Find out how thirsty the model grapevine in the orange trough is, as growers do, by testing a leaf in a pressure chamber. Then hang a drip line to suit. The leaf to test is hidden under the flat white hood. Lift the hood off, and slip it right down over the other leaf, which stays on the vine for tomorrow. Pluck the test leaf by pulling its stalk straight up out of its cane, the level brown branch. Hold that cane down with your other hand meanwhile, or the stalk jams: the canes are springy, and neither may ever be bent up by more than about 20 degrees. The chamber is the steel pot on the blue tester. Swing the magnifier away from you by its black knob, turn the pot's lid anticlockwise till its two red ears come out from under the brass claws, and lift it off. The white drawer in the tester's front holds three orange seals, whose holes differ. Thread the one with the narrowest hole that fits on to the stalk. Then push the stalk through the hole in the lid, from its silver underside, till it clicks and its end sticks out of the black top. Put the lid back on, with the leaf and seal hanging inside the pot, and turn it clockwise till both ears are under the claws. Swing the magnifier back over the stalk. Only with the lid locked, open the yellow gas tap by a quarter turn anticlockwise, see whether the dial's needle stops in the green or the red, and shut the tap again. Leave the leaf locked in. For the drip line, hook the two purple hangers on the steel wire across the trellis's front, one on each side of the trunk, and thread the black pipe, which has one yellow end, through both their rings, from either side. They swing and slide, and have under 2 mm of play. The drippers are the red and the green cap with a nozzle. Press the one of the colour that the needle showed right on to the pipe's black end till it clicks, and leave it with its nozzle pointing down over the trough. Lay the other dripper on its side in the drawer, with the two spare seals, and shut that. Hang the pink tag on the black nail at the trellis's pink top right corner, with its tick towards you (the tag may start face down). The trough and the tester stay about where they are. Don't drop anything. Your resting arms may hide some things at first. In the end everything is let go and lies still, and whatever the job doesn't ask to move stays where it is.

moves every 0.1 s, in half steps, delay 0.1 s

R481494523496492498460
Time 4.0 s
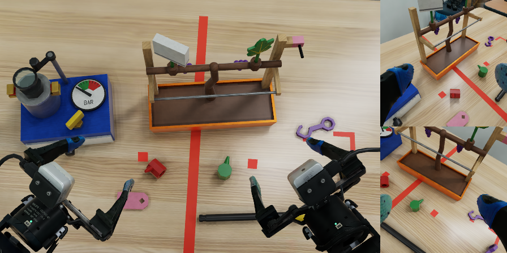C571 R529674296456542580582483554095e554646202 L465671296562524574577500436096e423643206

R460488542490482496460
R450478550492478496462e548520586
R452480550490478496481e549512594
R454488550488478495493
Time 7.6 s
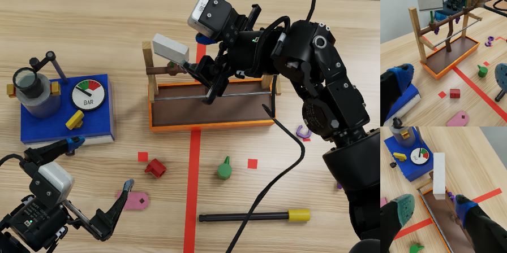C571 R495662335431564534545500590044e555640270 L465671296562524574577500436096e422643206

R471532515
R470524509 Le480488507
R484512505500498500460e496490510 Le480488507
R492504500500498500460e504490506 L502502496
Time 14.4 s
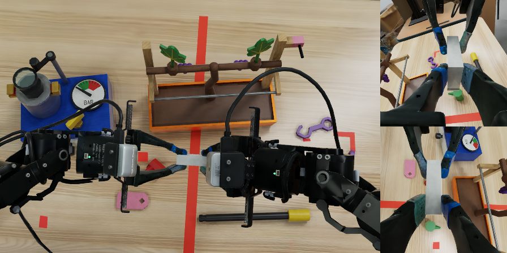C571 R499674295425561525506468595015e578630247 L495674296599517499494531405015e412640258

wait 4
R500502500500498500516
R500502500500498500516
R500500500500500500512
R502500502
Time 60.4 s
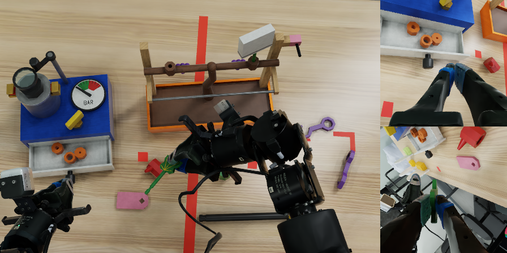C571 R485696299420560496555570454004e540660248 L443704293523557579590458505000e413640214

R456534464464506510498 L530484466531506480500
R456532466464506510498 L532486464529506481500
R475520479478504505498 L532486466529506479500
R494506494492502500498 L533482470531506478500
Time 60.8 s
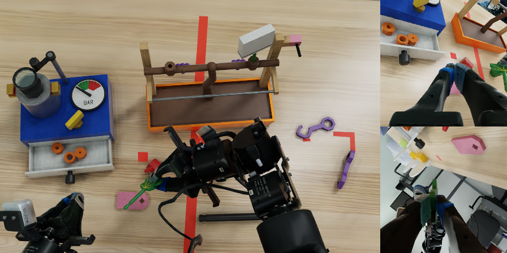C571 R476702292415551486548561437004e534660249 L449700287533533588583445490000e417641209

Re490502496 L533484470531506478500
Re490502496 L531484472531506480500
L517490487519502489500
L515492489515502489500
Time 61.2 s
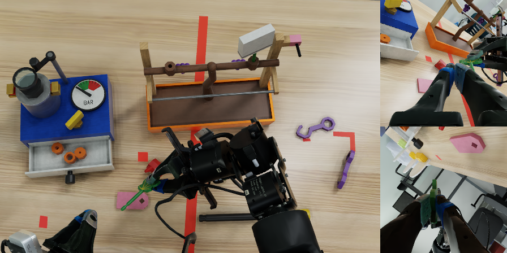C571 R476703292416551485548560436004e532661249 L456697280540510591574437475000e422644208

L518484491519504487500
L517490489515504489500e501516520
L514492493514502493500e493512524
L516498499510504498500
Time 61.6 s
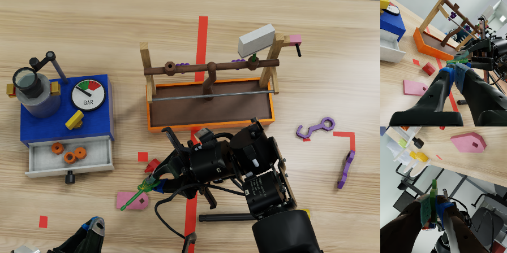C571 R476702292415551485547560436004e532661249 L459695277541497591568434468000e424647209

L512500507508504500500
L511498511506502500500
L513498511506500498500
L514498509506500498500
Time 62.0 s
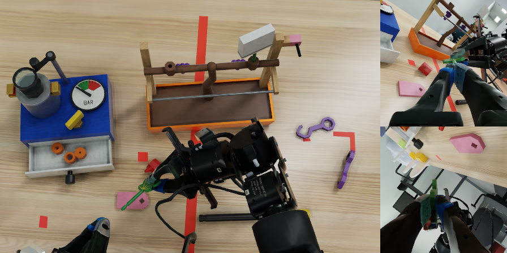C571 R476703292416551485548560436004e532661249 L461696277542494590567435464000e424649212

L508498508e495508518
L502496506e489502517
L500496506
L496496506
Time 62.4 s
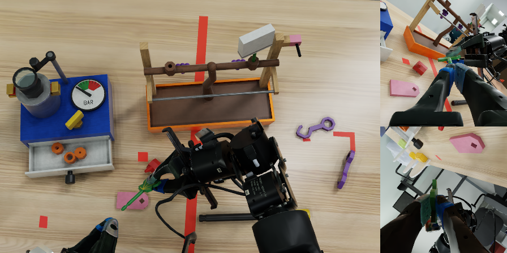C571 R476703292416551485548560435004e532661249 L464696277542492590565434464000e425650213

L496496506
L496496506
L498496504
hold
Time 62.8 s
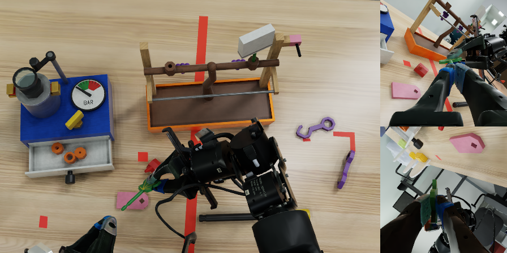C571 R476703292416551485548560435004e532661249 L464696278542492590566434463000e424650213

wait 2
L487502511489500511532
L475506521475498519532
L471500523473498521521
L477500519473498519500
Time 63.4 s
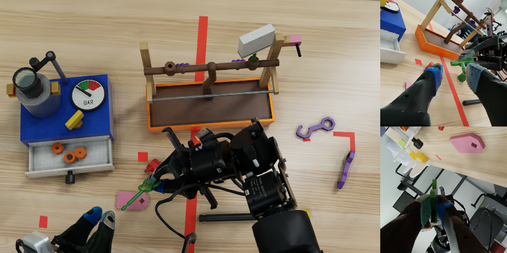C571 R476703292415551485548560435004e532661249 L460697282542506591573438471030e420646213

L477500521473498519500
L477500521473498519500
L477500523473498521500
L477500523471498521500
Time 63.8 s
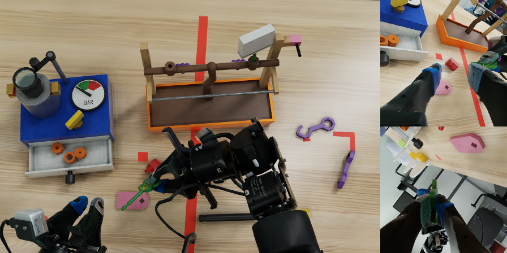C571 R476703292415551485548560435004e532661249 L454699287536531588583446485031e413640214

L477500525473498519500
L477502527475500519500
L475508531475498519500
L472510537475498521500
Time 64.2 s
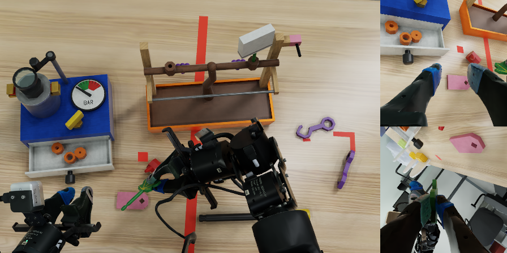C571 R476703292415551485548560435004e532661249 L448701291528554579591458497031e409636218

L470520540475498521500
L466526542475498521500
L466534544473496521500
L464538544473496521500
